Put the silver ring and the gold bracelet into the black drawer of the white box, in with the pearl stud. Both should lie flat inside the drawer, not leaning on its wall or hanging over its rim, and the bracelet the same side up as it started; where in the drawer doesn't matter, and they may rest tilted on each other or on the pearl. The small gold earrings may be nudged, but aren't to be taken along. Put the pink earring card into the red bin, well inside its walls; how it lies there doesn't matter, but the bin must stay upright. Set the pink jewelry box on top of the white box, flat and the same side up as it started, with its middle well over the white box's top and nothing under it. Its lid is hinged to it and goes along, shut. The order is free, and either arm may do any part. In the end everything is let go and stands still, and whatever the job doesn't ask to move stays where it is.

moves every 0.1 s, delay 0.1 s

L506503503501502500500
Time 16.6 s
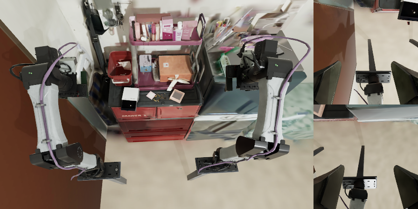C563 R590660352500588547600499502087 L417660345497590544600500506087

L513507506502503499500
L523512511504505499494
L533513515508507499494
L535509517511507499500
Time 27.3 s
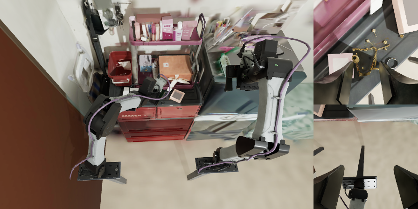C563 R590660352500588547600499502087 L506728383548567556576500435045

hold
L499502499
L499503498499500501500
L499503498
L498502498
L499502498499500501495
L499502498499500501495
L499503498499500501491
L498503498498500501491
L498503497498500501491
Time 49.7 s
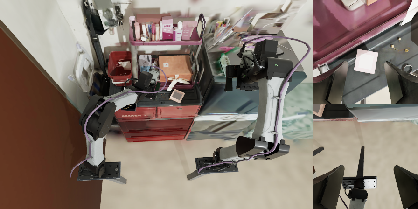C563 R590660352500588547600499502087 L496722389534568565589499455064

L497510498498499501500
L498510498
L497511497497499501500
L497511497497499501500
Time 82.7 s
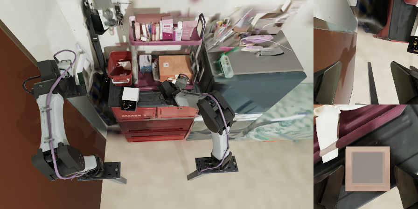C563 R537730386538561569588499452087 L406675359491577563599499515085

R499500499500500500469
R500500499500500500481
R500500500500500500488
R500500500500500500488
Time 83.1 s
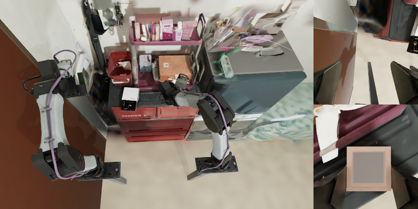C563 R537730386538561569588499452070 L406675359491577563599499515085

R500500500500500500488
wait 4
R498493498501500501490
R496485497503500502490
R488466494507500506490
R481447490512500509490
R469442491511496509490
R463445493509492507490
R462458495505490503490
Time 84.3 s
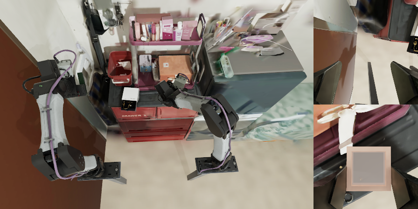C563 R528720383531557576589510456070 L406675359491577563599499515085

R458468498503489501490
R454471500502487499490
R451478500500485498490
R465489499498488496490
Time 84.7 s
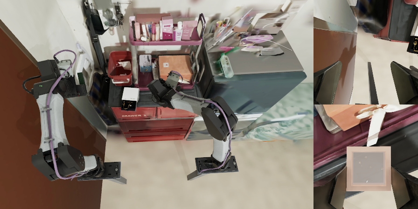C563 R514711384521554582593515466070 L406675359491577563599499515085

R466496497496487495490
R462496497496485494490
R451492498496483495490
R459492496497485497490
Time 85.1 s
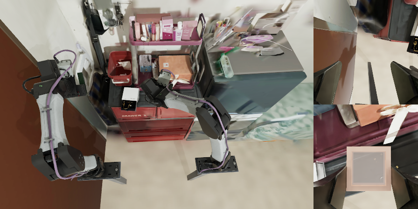C563 R504711385515554583596511476070 L406675359491577563599499515085

R460493495496485497490
R459494496496484496490
R450492498496482496490
R459494495496484497490
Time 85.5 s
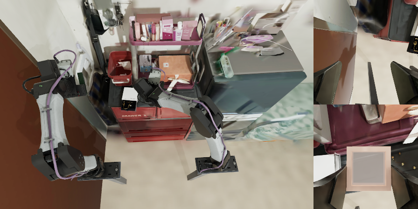C563 R493710386506554584599509487070 L406675359491577563599499515085

R460497494496484496490
R458500495496483496490
R450501498496481496490
R461501495496484496490
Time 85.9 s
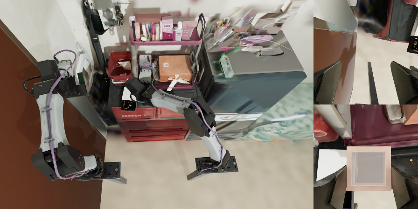C563 R481710387497555583600507498070 L406675359491577563599499515085

R465504494496484496490
R469505495497485496490
R467505498497486497490
R474503496497488498490
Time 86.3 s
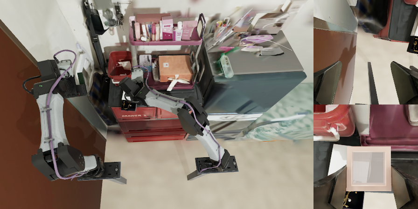C563 R473713387491557582600504508070 L406675359491577563599499515085

R476502495498488498490
R479501495498489499490
R478500497498490499490
R478500497498490500490
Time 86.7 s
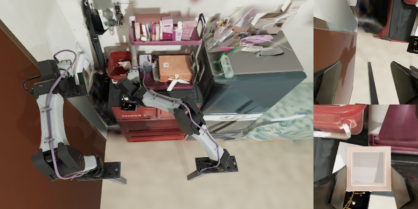C563 R469716388488558580599502513070 L406675359491577563599499515085

R479500496498490500490
R482499495498491500490
R481498496499491500490
R480498496499491500490
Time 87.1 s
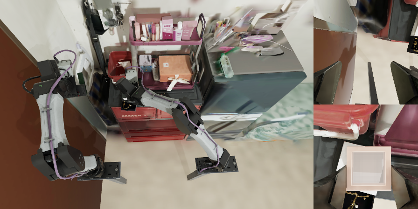C563 R467718388486559580599502517070 L406675359491577563599499515085

R481498495499492500490
R483497495499492501490
R486495494499493501490
R488494495499494501490
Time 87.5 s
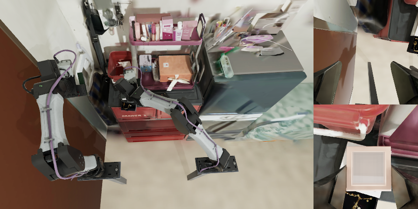C563 R465719388484559579598501519070 L406675359491577563599499515085

R488494495499494501490
R488494495499494501490
R488494495499494501490
R488494495499494501490
R488494495499494501490
R490495496499495501490
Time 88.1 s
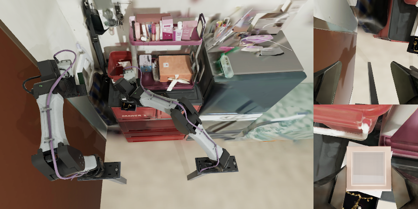C563 R464718388482559579598502521070 L406675359491577563599499515085

R493498497499497500490
R498501498
R500502499
R501503499
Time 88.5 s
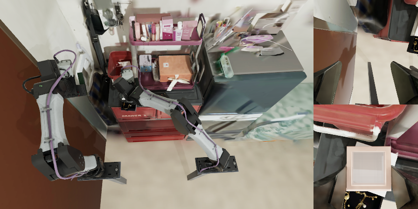C563 R462717387480559578597503523070 L406675359491577563599499515086

R501502499
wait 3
R500504499
R500507499
R500508499499500499490
R500511499499500498490
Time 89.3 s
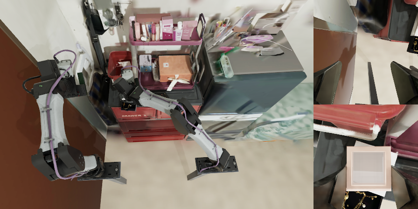C563 R462718387480560578597502523070 L406675359491577563599499515086

R500512499
R500510499
R500508499499500499490
R501508499
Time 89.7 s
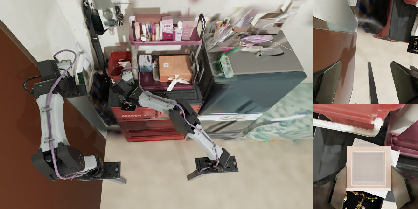C563 R462721387481561577597501524070 L406675359491577563599499515086

R501508500
R501510499499500498490
R501511499
R501511499
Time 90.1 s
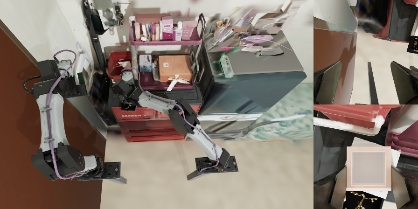C563 R462722387481561577597500524070 L406675359491577563599499515086

R500500500500500500490
hold
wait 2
R500500500500500500519
R500500500500500500519
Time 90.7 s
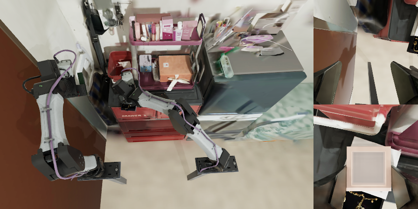C563 R462722387481561577597500524072 L406675359491577563599499515086

R500500500500500500515
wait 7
R500494500501500501500
R500488500
R499472500503500504500
R499456501504500507500
R499439500506500510500
R499422500508500513500
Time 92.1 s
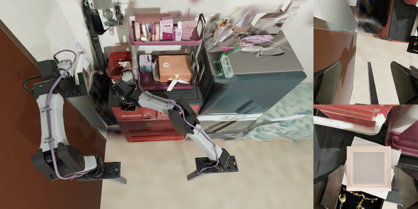C563 R462721387481561577597501524087 L406675359491577563599499515086

R500427500508500512500
R509429490508500511500
R518439480507500510500
R531457479508501509489
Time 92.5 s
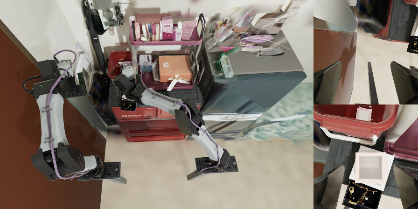C563 R464706384476556579597506525087 L406675359491577563599499515086

R535465485511502510489
R539471493514503511493
R526472502513503510500
R527474507514504510488
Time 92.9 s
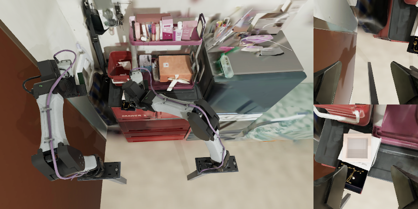C563 R475706376474554580596506527076 L406675359491577563599499515086

R530475509515505511488
R544481506516506510492
R535475509515506510500
R533472510516505510488
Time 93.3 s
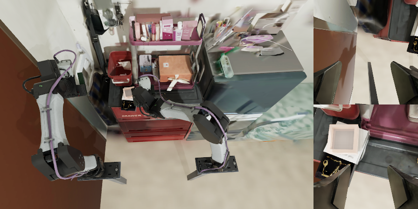C563 R486710374474549583596505527064 L406675359491577563599499515086

R534472510516505511488
R544480506516505510493
R535477508514505509500
R532479508515505510486
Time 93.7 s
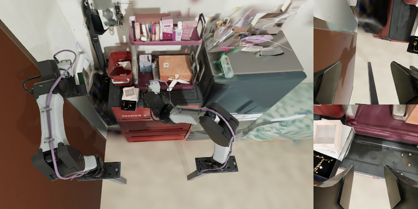C563 R497713373475542587596505526053 L406675359491577563599499515086

R531482508517505511486
R539489505517505510491
R532485507515505509500
R522483510512504508500
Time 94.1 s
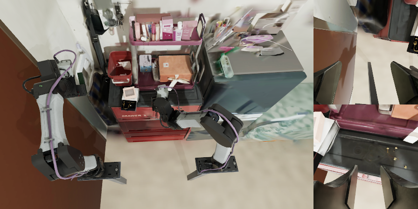C563 R507719372476536590597503525039 L406675359491577563599499515086

R514483511509503507500
R515491510506503504500
R514497506504502503500
R511502504502501501500
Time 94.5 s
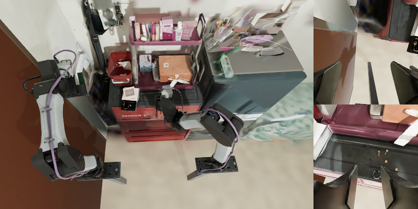C563 R509717375477531592597504523039 L406675359491577563599499515086

R508506503501501501500
R507509503500501500500
R507508504
R507505504500501501500
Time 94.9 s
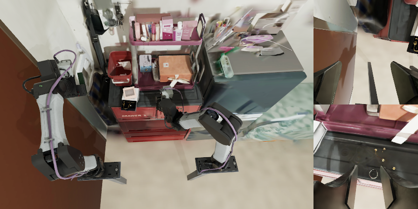C563 R510721375478534592597502522039 L406675359491577563599499515086

R506501504
R505500504
R504502504501500501500
R504501505
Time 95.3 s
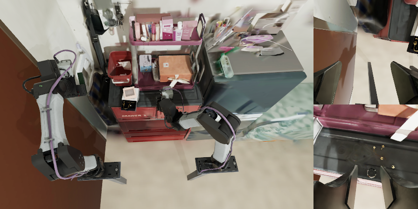C563 R511723375479535591597501522039 L406675359491577563599499515086

R503497505
R502494505502501503500
R502493504503501504500
R502493504503501504500
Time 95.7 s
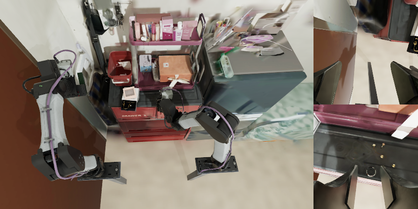C563 R511725375479536591597500523039 L406675359491577563599499515086

R502492505503501504500
R502492505503501504500
R502492505503501504500
R502492505503501504500
R502492505503501504500
R502493504502501503500
R501495501
R501497499
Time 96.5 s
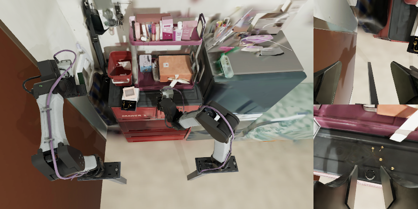C563 R512723376479534591598502522039 L406675359491577563599499515086

R500497499
R500497499
R500497499
R500497499
R500497499
R500497499
R500498499
R500497499
R500498499
R500497499
R500497499
R500497499
R500498499
R501500499
R501503498500500500500
R501505498
R502509497498500499500
R503513496498500498500
